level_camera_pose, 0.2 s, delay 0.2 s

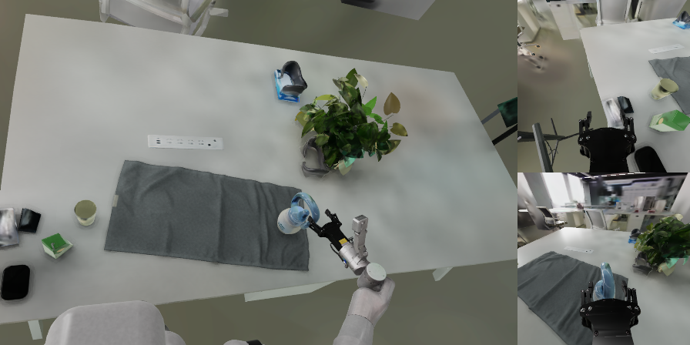R 586 1021 493, -43 32 85, 89 -1 45, 69. L -393 1116 376, 8 60 80, 100 -2 -8, 70. Camera 1236, 29 82 50, 94 -34 0
R646755373457532585589499545069 L402779344508560580600498492070

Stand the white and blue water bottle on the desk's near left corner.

R641757382457530585589500545070
